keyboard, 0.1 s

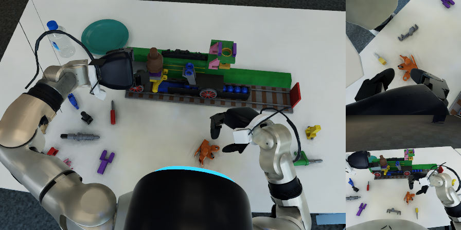R 123 602 220, -42 86 -29, -57 0 82, 30, tips -16 60 133, -16 98 130, -51 38 63. L -105 530 391, 20 70 69, 96 -1 -27, 25, tips 4 63 126, 5 95 132, 43 37 57. Camera 699, 0 90 44, 100 0 0

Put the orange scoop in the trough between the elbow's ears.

R> a4 f3 z7 L> a12 f7 s7 q2 z6
